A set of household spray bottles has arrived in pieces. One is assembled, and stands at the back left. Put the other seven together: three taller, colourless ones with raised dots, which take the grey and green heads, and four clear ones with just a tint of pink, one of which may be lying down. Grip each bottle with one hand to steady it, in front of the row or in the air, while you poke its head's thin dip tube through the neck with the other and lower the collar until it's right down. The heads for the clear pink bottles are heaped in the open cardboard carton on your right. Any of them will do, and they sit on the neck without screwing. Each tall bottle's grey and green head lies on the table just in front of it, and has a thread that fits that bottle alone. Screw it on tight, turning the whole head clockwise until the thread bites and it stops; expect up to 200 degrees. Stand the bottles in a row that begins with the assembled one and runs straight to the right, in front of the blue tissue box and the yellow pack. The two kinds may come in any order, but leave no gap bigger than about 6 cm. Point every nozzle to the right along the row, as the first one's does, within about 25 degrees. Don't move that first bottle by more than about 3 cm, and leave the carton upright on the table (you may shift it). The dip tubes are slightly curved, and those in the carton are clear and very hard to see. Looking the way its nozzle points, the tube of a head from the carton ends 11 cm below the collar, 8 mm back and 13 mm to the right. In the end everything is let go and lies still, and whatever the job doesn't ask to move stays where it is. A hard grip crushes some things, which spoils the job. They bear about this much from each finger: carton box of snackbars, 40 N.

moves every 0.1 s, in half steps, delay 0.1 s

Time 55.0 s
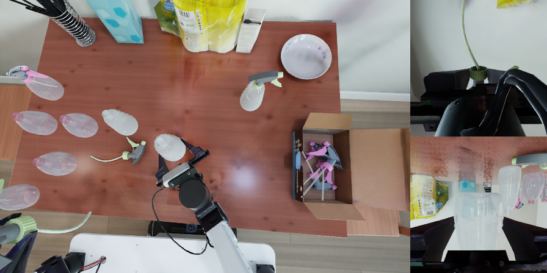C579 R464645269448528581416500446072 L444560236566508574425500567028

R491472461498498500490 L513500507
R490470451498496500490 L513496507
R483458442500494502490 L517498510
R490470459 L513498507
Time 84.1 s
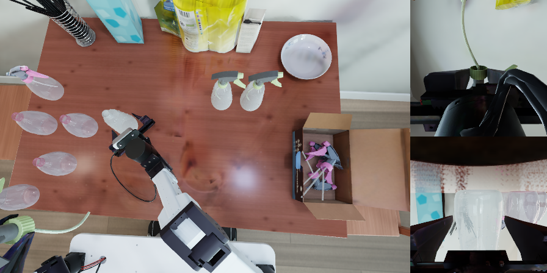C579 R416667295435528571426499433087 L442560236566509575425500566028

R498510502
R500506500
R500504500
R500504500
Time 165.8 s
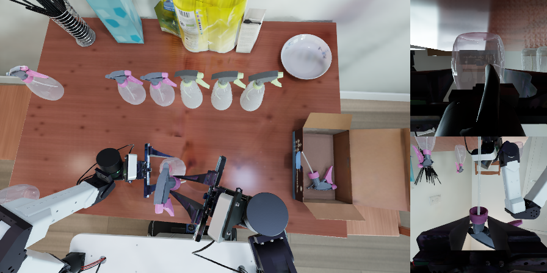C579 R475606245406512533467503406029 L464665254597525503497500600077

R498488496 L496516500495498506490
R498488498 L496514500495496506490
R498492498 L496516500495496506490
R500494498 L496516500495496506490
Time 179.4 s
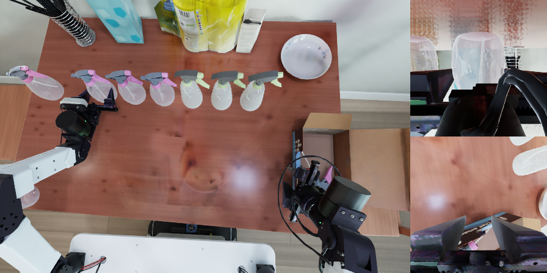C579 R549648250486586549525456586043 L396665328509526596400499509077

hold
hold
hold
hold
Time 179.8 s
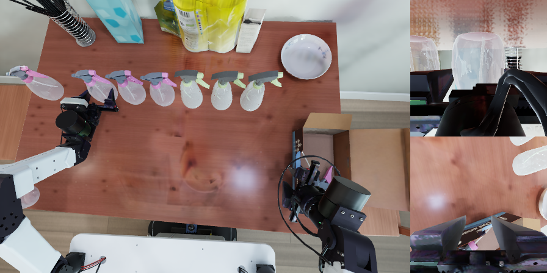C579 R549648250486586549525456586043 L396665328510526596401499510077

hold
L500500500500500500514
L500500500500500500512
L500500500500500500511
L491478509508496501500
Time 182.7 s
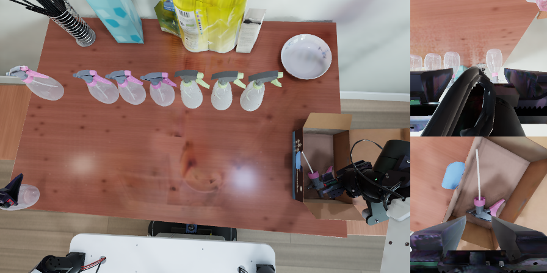C579 R579650249496600509594501534043 L350636249510560580401498513087

L454510404531492489500
L456526410535488493500
L457536416536486497500
L459550424538482501500
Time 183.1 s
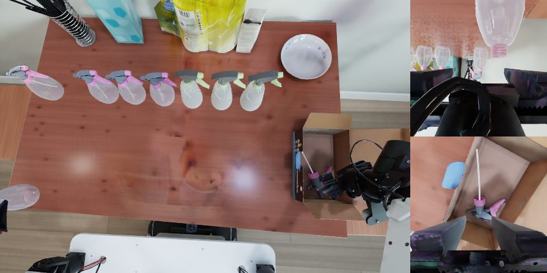C579 R579650249496600509594501534043 L338641231504545589400503503087

L460560428538478505500
L479534460525488508500
L495504490513496509500
L502488502508500505500
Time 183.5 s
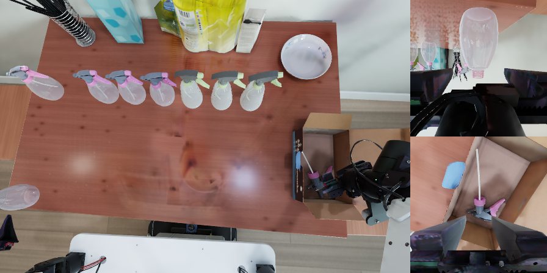C579 R579650249496600509594501534043 L332651219493530595400502492087

L504492502
L506492503504500496500
L506492503504500496500
L504494502
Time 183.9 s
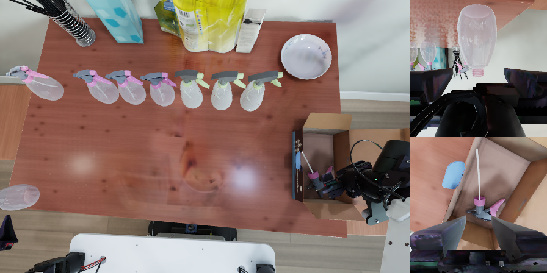C579 R579650249496600509594501534043 L332650220492528596400500492087

L502498502
hold
hold
hold
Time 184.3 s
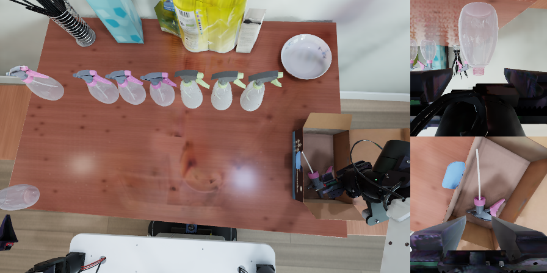C579 R579650249496600509594501534043 L332650220493527596400501492087

hold
R500528502 L499510510
R500554502 L498522520
R504570504 L496528526
R505570507 L492528527
R505562507 L490526525
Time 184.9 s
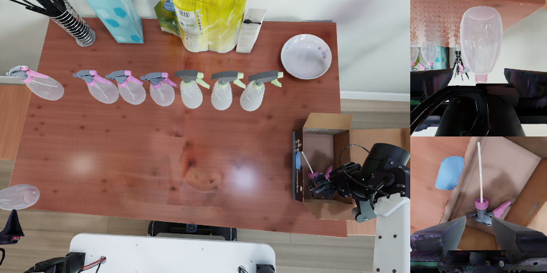C579 R578660248495600507594502534043 L333654224494527596400502493087

R505554508 L488528525
R505530508 L489520515
R503524506 L487518513
R502526504 L490522517
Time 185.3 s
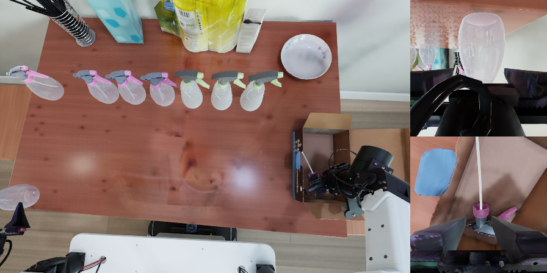C579 R578668248495600508594502534043 L333658228494526596400502493087

R502522502 L491518513
R502518504 L489514511
R502518504 L491516511
R502520502 L491516513
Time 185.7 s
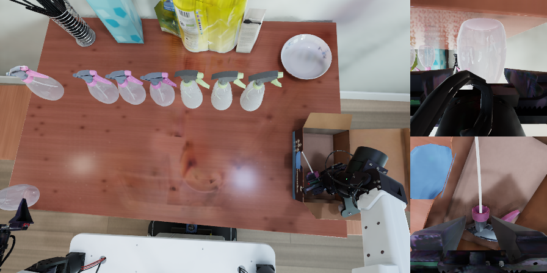C579 R578672248495600508594501534043 L333661231494526596400502493087

R502514504 L489510509
R502506504 L491510507
L493512507
L493514509
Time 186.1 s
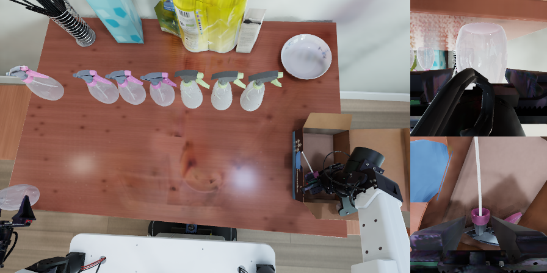C579 R579674248495600508594501534043 L332663233494527596400502493087

L491514509
L492508505
L492504501
L494502499
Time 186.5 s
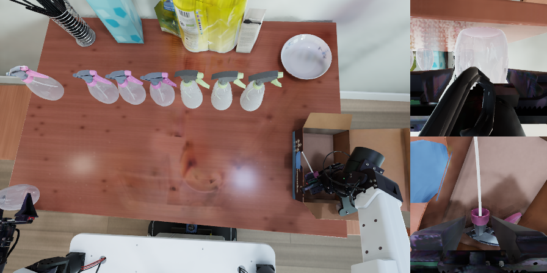C579 R579674249496600509594501534043 L332664234494527596400502493087

L494504499
L494504499
L494504497
L496502498
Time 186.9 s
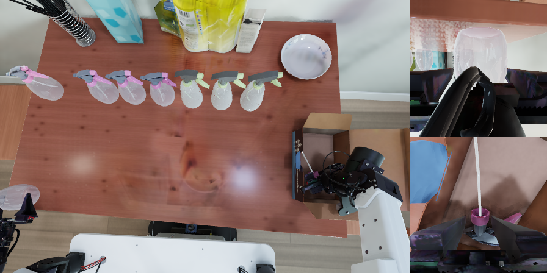C579 R579674249496600509594501534043 L332664234493527596400502492087

hold
hold
R500500500500500500460 L500500500500500498460
R500500500500502500460 L500500500500500498460
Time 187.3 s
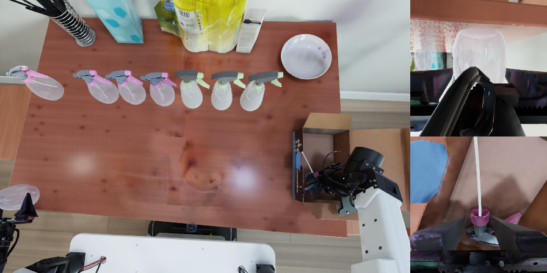C579 R579674249496600509594501534036 L331665234493527596400502492082

R500500500500500500471 L500500500500500500460
R500500498500500502473 L500500500500500500460
R500500498500500502473 L500500500500500500460
R500500498500502502473
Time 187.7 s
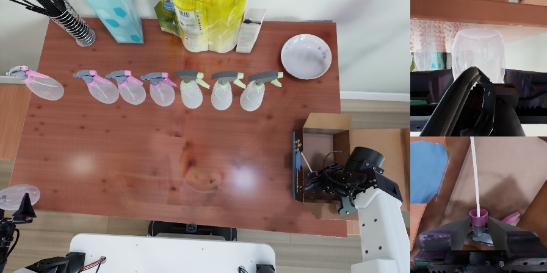C579 R579674249496600509594501534028 L331665234493527596400502492076

R503478492 L502472500
R505456484 L506446501500502500490
R506434482 L541450508500516498490
R503426484 L579472513500530496490
R499414490500496500490 L615488518500544496490
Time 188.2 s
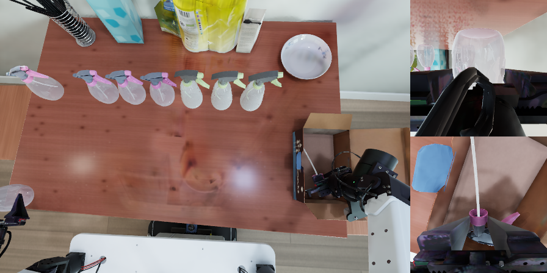C579 R580666247495599509595501532028 L335657235497528596400501496076

R497402494 L627494519502548498490
R480414496508482499490 L633496520502550500490
R466432495514470499490 L631496520504550500490
R450452502522454498490 L631496520504550500490
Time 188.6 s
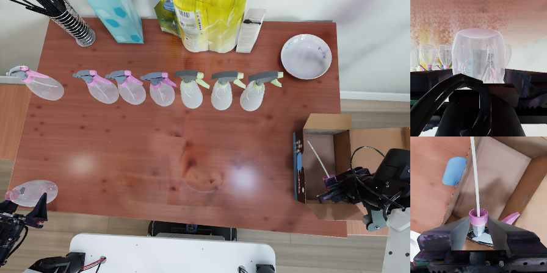C579 R579649246496599512592499538028 L358656238526528592403503526076

R441464505528444496490 L629496517504550500490
R435470508533436493490 L625494519502548500490
R437470512537434493490 L623496521500546500490
R436468514539434491490 L621496521500546500490
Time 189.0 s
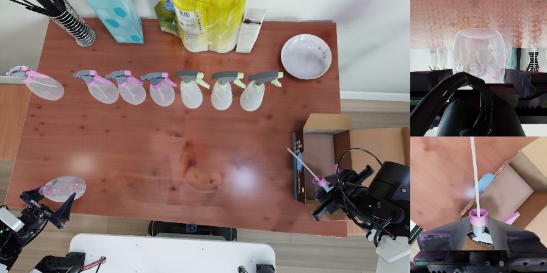C579 R567643245491596526575490565028 L383656242555528579418502557076

R437468512539434491490 L618494523502544498490
R437468512539434489490 L618494523502544498490
R437466512541434488490 L618492524504544500490
R437466512543436486490 L618490524504544500490
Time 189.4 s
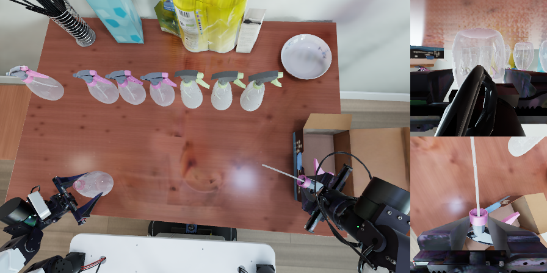C579 R555638245481589541544471585028 L407657244577528557440503580076

R436464514544436484490 L620492525504544500490
R438464515546438484490 L620494523504544500490
R439464513546438484490 L620494523504546500490
R437464510548440484490 L623494521502546498490
